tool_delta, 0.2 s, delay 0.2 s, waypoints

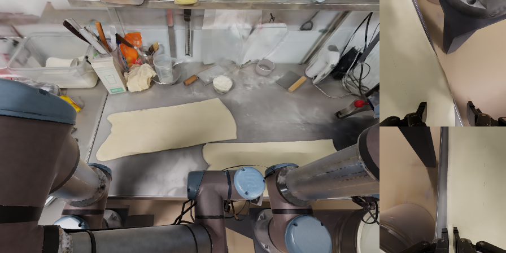R 662 732 67, 0 100 0, -4 0 100, 9. L 156 730 64, 0 100 0, -37 0 -93, 60. Camera 753, 1 89 46, 100 -1 0

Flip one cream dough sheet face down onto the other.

R500500501500500499491 L500501501500500500501
